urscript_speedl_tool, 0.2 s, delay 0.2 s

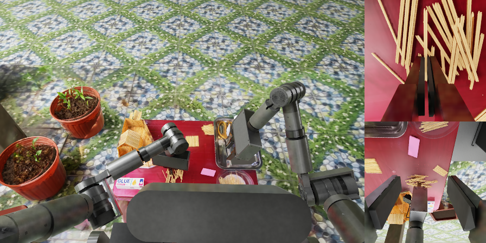R 170 758 501, -34 94 2, -3 1 -100, 42. L -50 970 535, -1 100 0, 98 1 -19, 2. Camera 987, 0 76 65, 100 0 0

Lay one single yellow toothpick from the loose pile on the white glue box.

speedl(in_tool([0.000, 0.000, 0.000, 0.00, 0.00, 0.00]), a=5) # right
rq_move(120) # right
speedl(in_tool([-0.013, -0.030, -0.139, 0.00, 0.00, 0.00]), a=5) # left
rq_move(255) # left
